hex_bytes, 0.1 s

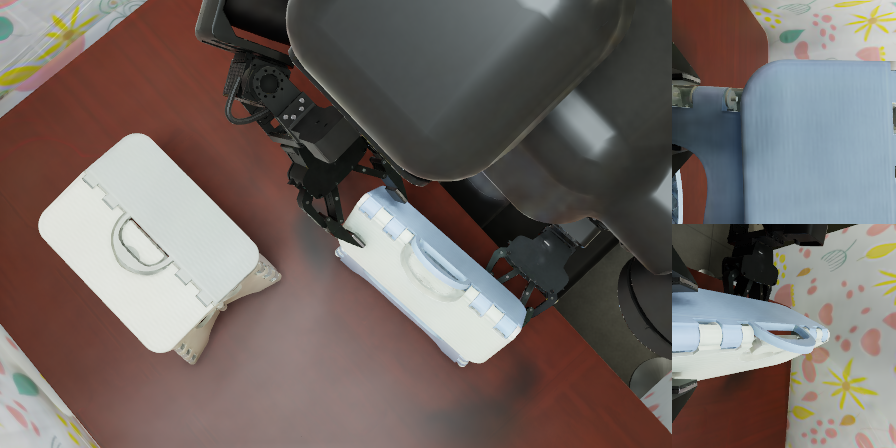R 49 953 177, 63 51 -59, -68 -1 -73, 65. L 192 1071 69, -68 15 -72, -72 5 69, 41. Camera 1173, 0 98 18, 100 0 0

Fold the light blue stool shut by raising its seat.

8037BE7EB7F77FB7F39CE800800800800800800FFF
